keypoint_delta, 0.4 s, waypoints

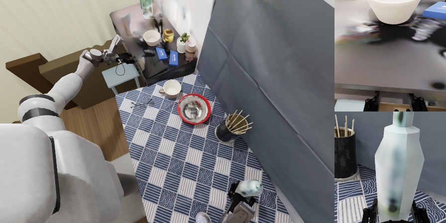R 325 733 -36, 65 31 69, 75 -14 -65, 58. L -236 840 762, 69 54 47, 56 0 -83, 50. Camera 849, 0 92 40, 100 0 0

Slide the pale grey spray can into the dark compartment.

R472485532533495472472491529 L473475469505498487504501497
